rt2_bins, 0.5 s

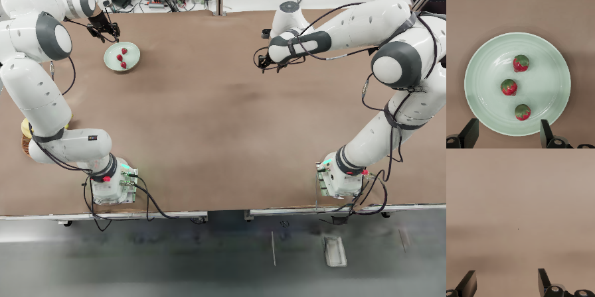R 445 -227 148, -1 1 -100, 1 -100 -1, 63. L 645 563 156, 1 -1 -100, 0 -100 1, 64. Camera -312 24 1131, 35 -1 -94, -3 -100 0

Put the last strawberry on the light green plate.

0 128 128 128 128 128 128 63 128 128 128 128 128 128 63
